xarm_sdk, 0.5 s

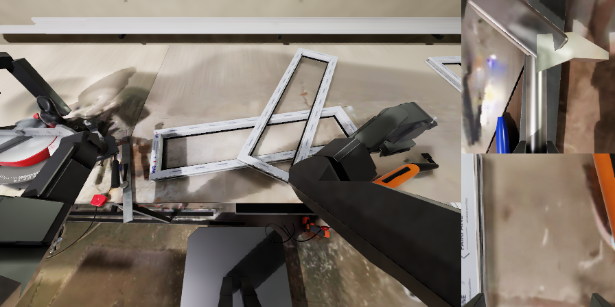R 505 -496 162, 6 -33 -94, -99 -16 0, 59. L 532 497 89, 35 14 -93, 40 -92 1, 11. Base. Camera 217 27 626, 50 0 -87, 0 -100 0
right.set_servo_cartesian([505.4, -496.0, 162.2, -179.8, -19.7, -81.0])
right.set_gripper_position(501)
left.set_servo_cartesian([532.5, 496.6, 89.0, 179.4, -22.0, 23.9])
left.set_gripper_position(96)
base.move(0.0, 0.0, 0.0)

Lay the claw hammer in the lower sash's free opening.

right.set_servo_cartesian([505.4, -495.9, 162.0, -179.9, -19.6, -80.9])
right.set_gripper_position(510)
left.set_servo_cartesian([536.8, 445.8, 89.4, 179.7, -21.3, 11.1])
left.set_gripper_position(0)
base.move(-0.1, 0.1, 0.0)
